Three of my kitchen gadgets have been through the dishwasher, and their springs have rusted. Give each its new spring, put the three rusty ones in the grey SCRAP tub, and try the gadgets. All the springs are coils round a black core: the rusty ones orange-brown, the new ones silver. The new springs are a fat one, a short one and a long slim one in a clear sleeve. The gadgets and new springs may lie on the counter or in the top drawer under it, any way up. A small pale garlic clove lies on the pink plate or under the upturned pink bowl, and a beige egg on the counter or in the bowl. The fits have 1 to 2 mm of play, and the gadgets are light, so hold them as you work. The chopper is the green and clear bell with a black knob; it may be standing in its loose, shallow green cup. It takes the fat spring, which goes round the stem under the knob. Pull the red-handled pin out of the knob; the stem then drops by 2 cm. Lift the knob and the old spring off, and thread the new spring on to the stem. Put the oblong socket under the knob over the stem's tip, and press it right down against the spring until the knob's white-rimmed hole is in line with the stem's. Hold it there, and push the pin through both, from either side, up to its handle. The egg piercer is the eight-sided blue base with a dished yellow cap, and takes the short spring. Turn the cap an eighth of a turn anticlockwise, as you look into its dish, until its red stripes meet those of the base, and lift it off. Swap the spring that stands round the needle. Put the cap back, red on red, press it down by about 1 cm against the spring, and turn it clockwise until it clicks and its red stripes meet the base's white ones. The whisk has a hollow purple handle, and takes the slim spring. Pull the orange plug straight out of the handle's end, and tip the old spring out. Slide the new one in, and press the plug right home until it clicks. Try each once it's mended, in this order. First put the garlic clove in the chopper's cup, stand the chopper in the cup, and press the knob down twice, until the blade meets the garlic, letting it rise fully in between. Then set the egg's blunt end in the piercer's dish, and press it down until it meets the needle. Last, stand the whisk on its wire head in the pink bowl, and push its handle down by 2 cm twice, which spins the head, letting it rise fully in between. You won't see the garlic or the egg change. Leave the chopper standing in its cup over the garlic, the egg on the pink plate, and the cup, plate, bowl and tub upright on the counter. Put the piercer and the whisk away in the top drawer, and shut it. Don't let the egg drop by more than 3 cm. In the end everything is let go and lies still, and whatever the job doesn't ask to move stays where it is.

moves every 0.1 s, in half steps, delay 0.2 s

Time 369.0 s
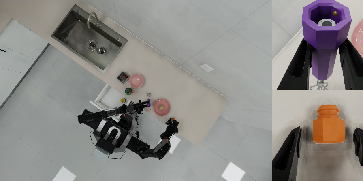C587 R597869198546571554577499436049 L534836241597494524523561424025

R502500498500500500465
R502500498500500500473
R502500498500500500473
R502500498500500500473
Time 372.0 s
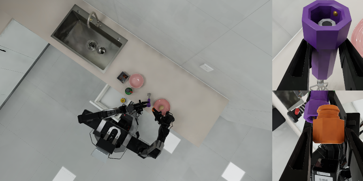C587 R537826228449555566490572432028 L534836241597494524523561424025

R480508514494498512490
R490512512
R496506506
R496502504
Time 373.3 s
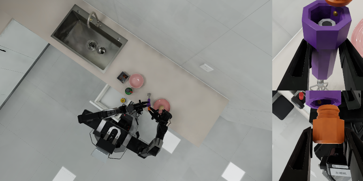C587 R530826230440551562481566427028 L534836241597494524523561424025

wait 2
R498500502
R498500502502500502490
R494500504
R492502504500498502490
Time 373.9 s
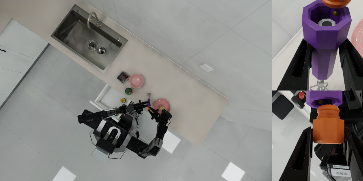C587 R530825231440550562480566427028 L534836241597494524523561424025

R492502506
R494504506500498502490
R498504504
R500506504
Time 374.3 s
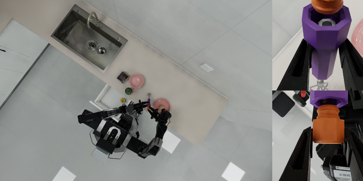C587 R528825232438549562480566428028 L534836241597494524523561424025

R502508506
R502508506
R500508506
R500506504
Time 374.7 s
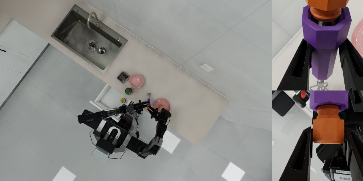C587 R528826233438549561480566428028 L534836241597494524523561424025

R500504502
hold
hold
hold
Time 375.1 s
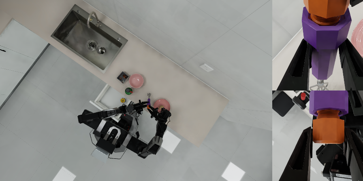C587 R528827233438548561480566428028 L534836241597494524523561424025

hold
R502508502 L502484490502502496490
R504518506498500500490 L502468482502504492490
R506522506496502500490 L502458472502506490490
R506526506 L504442462502508488490
R508526506494502498490 L505434458504508486490
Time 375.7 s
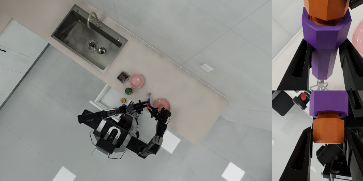C587 R528827234437548561480566428028 L534836242597494525523561424025

R508530504492502498490 L507428454504510484490
R506528502492502498490 L507436458504512484490
R506528502494502498490 L507436458504512484490
R506522500 L504452466502510486490
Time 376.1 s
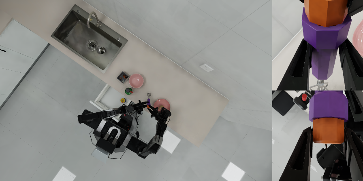C587 R529828234437548562480566428028 L534835241597494526524561424025

R504516500 L504464474502508488490
R502512498496502498490 L504472478502508490490
R502514500 L504472480502506492490
R502510500 L502480484502506494490
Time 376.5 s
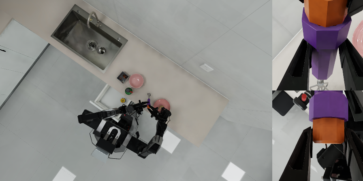C587 R529828234437548561480566428028 L534835241597494525524561424025

R502508500498500498490 L502486488502504496490
R502506500 L502490490
R500504498 L502494494
R500504498500500500490 L502500498500502498490
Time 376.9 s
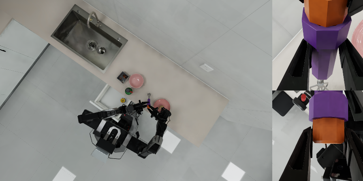C587 R529828234437548561480566428028 L534835241597493525523561424025

R500502498 L502504500
R500498498 L502506502500500502490
L502506502
L500504502
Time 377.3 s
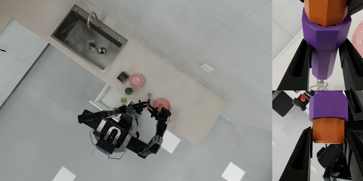C587 R529828234438548561480566428028 L534836241597493524523561424025

hold
L500504500
L502504500
L502504500
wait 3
R500502500500500500523
R500500500500500500523
R500500500500500500519
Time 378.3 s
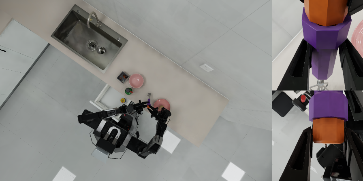C587 R529828234438548561480566428029 L534836241597493524523561424025

hold
L498496500
L498496500
L498496500
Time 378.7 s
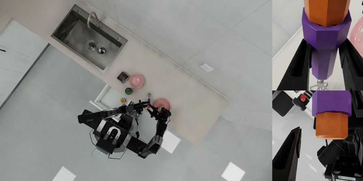C587 R529828234437548561480566428049 L534837241597494524522561424025

R516488484 L500496500
R534476468 L500496500
R548464461
R552460461
R548462461 L500496500
R550464461 L500496500
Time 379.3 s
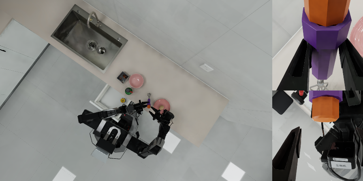C587 R534824228436549560481566427049 L534837241597494524522561424025

R534478476 L490480512498504498490
R518494494 L482464522496506498490
R504504502 L463432552492508500490
L451412569488514500490
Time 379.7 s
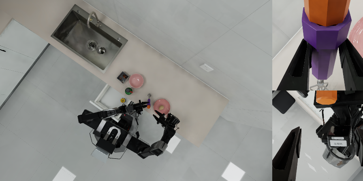C587 R541818222438548561480566428049 L533835241598494521521561423025

L443394581488514498490
L441394583490512498490
L443400579488514500490
L445398579488516500490
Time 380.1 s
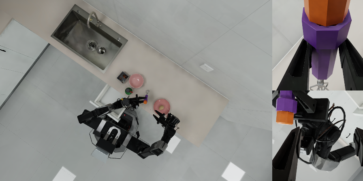C587 R541818222438548561480566428049 L525818253599494510511554417025

L445420583486512502490
L447444585482508504490
L455510589472502514490
L463562596464498522490
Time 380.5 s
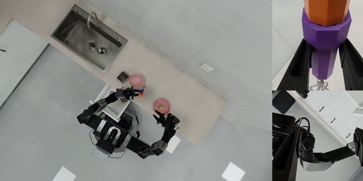C587 R541818222437548561480566428049 L514800266600495498501545411025

L465596598460498526490
L467610600460498528490
L469606592464496524490
L471598582468496520490
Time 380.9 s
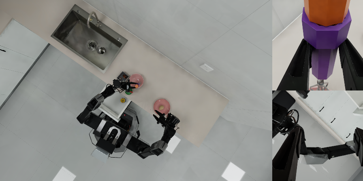C587 R541818222437548561480566428049 L507810283600508496495521402025

L481572550480498514490
L492552526490498508490
L500524506
L500510500
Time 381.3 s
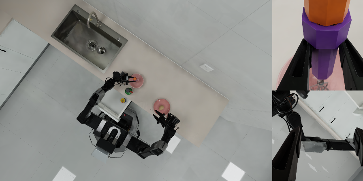C587 R541818222437548561480566428049 L502826297598519496496503400025

L500504498
L500504498
L500504498
L500504498
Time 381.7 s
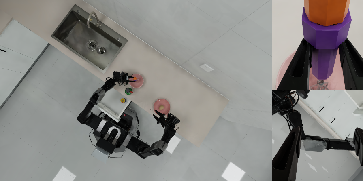C587 R541818222437548561480566428049 L502828297598520496496502400025

L500504500
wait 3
L500512500
L500522500
L500542500496500502490
L500560500494500506490
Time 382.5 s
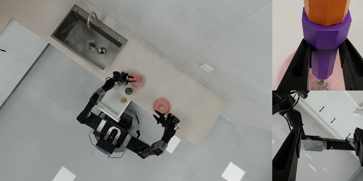C587 R541818222437548561480566428049 L502828297598519496495502400025

L500570500494500508490
L500582500490498510490
L498580500488498510490
L498572500490498512490
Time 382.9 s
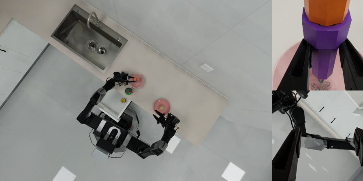C587 R541818222437548561480566428049 L502834297598519495495502400025

L496560498490498512490
L496558498490498512490
L496550500490498510490
L496540498492498510490
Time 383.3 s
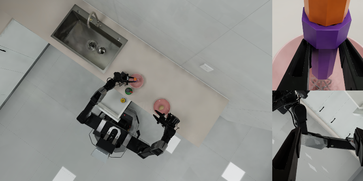C587 R541818222437548561480566428049 L502836297598519495495502400025

L498516498494500506490
L498492498496500504490
L498468500500500502490
L498454500502500500490
L498464500
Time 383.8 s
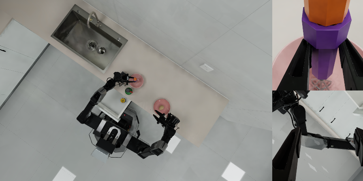C587 R541818222437548561480566428049 L502834297598519495495502400025

L498478500
L500490500
L500494502
L500506502
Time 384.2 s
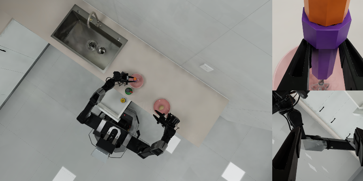C587 R541818222437548561480566428049 L502829297598520495495501400025

L500518502
L500542500498498502490
L500562500496498504490
L500572500492498508490
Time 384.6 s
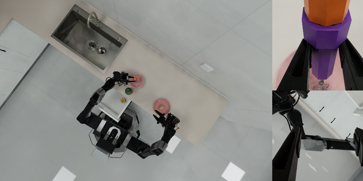C587 R541818222437548561480566428049 L502829297598519495495502400025

L498582502490498510490
L498580502490498512490
L498574500490498512490
L496560498490498510490
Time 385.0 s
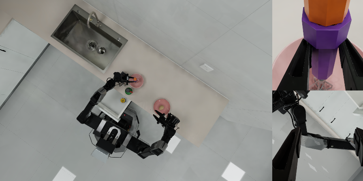C587 R541818222437548561480566428049 L502836297598519495495502400025

L496558500490498510490
L496546500490498510490
L496534500492498510490
L498504500496500506490
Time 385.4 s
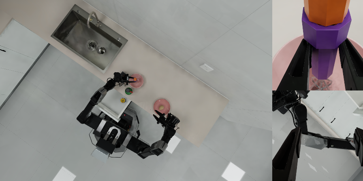C587 R541818222437548561480566428049 L502836297598518495495502400025

L498474500498500502490
L498448500500500500490
L498436500502498500490
L498450500
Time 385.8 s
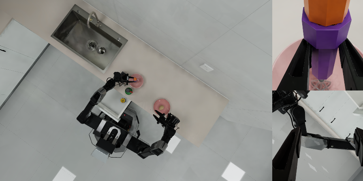C587 R541818222437548561480566428049 L502833297598519495495501400025

L498460500
L498476500
L500490500
hold
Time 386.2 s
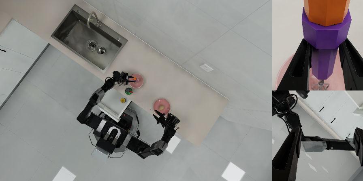C587 R541818222437548561480566428049 L502825297598520495495501400025

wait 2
L494484498
L488466494
L470428482502498498490
L454402471504496496490
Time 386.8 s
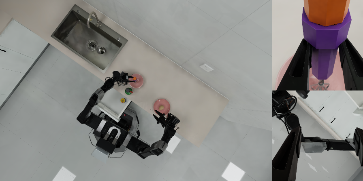C587 R541818222437548561480566428049 L501823296598521495495500400025

L441404457508496498490
L433422449512496502490
L449468441526492512490
L465502438540490520490
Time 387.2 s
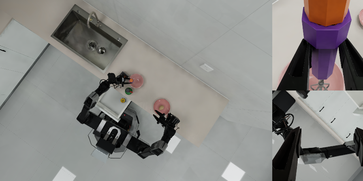C587 R541818222437548561480566428049 L493807289598520498497505400025

L475528426544494527490
L473536426548496529490
L463538430548498531490
L455538431548500533490
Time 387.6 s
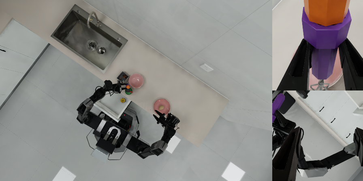C587 R541818222437548561480566428049 L485808279594533513501534406025

L447540435546502535490
L441540437546504535490
L433544441544508537490
L429544441544510539490
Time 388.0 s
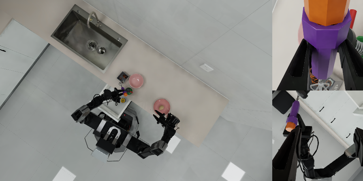C587 R541818222437548561480566428049 L476816267584547528489565424025

L423544447542508541490
L421544449540510538490
L417544455540512540490
L415544457539514542490
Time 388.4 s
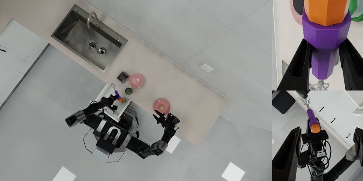C587 R541818222437548561480566428049 L461825258571558541465579450025

L428558463527514542490
L444572469513512542490
L468602480493506546490
L486626484479502546490
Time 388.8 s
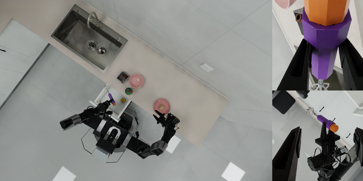C587 R541818222437548561480566428049 L446835251557565550438574473025

L492638490473502548490
L490638492471502550490
L488636496473498544490
L486636498476498538490
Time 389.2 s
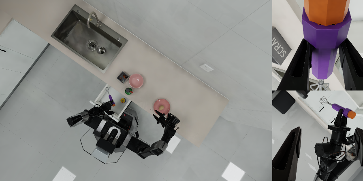C587 R541818222437548561480566428049 L442858248534585539418548468025

L490636502486498524490
L498636508494498512490
L496638506496500508490
L492638506496500506490
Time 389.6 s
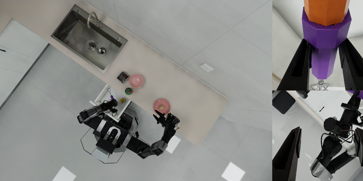C587 R541818222437548561480566428049 L442883248517594529411527462025

L490622502
L486606498
L490574496
L490550496
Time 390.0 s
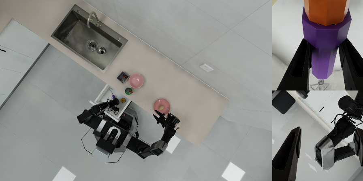C587 R541818222437548561480566428049 L443908249515595527411525462025

L494526498
L496514500
L496506500500500502516
L496502500500500502516
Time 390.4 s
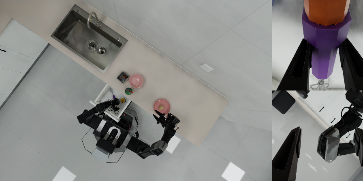C587 R541818222437548561480566428049 L442916249514595527411524462025

L496502498500500500513
L496502498
L496502498
L494502498
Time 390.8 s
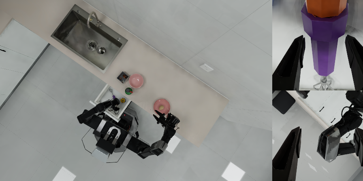C587 R541818222437548561480566428049 L442917249515595527411525462039

L494502498
L494502498
L494502498
L494502498
L494502498
L494502498
L496502500
hold
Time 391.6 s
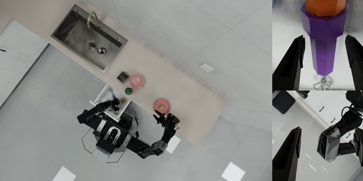C587 R541818222437548561480566428049 L442917249515595527411525462039

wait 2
L498490498
L498476498
L498452496
L500436494
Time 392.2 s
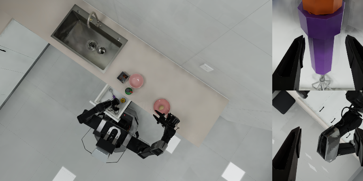C587 R541818222437548561480566428049 L441916249514595527411524462039

L502424488498492498468
L502420484496482496468
L502412474492466492481
L504406468490452488500
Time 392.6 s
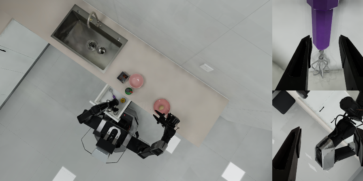C587 R541818222437548561480566428049 L440904247512596526413523457018

L500404462488448486500
L493404458488448488500
L483402456488448490500
L477402454490448490500
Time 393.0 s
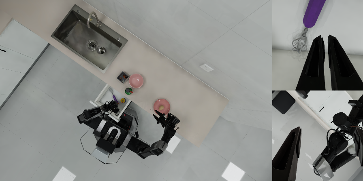C587 R541818222437548561480566428049 L438887241509597522436523427005

L469410454490446490500
L463420454490446490500
L461456456490444492500
L463486458492446494500
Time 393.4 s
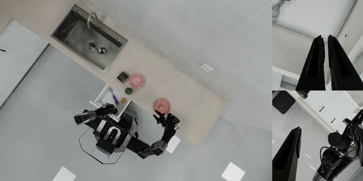C587 R541818222437548561480566428049 L432869232507598518474519405005

L456512459490446498500
L454522459490446498500
L454522463492444498500
L454522463494444500500
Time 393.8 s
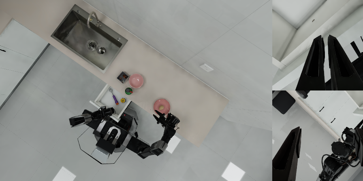C587 R541818222437548561480566428049 L424867224504599514517513402005

L454522465494446500500
L452524467496448500500
L462536476498462500500
L474550484498476500500
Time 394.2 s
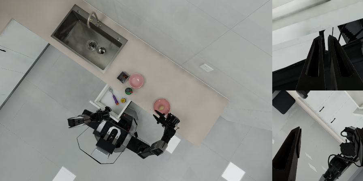C587 R541818222437548561480566428049 L415871218500599511557509418005

L486566492498488502500
L490574496
L502562510504498502500
L510546526508498502500
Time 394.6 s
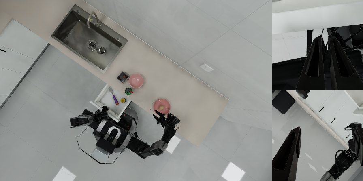C587 R541818222437548561480566428049 L412881215500599510570507428005

L527524546516494500500
L539510560520492498500
L559500573526490492500
L565498577528490486500
